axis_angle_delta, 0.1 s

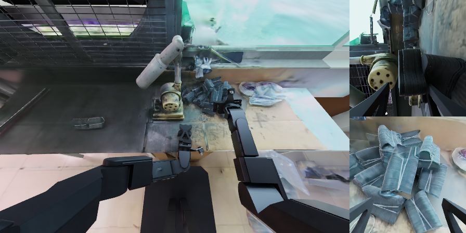R 608 -274 145, 84 -10 -53, -3 -99 14, 99. L 434 -34 67, 99 -9 -6, -6 1 -100, 52. Base. Camera 219 26 655, 49 0 -87, -1 -100 0

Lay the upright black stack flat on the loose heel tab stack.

left position: -2.7 0.2 0.1; rotation: -0.61 0.70 0.37 0.4; gripper: 5.2
base: 0.0 0.0 0.0
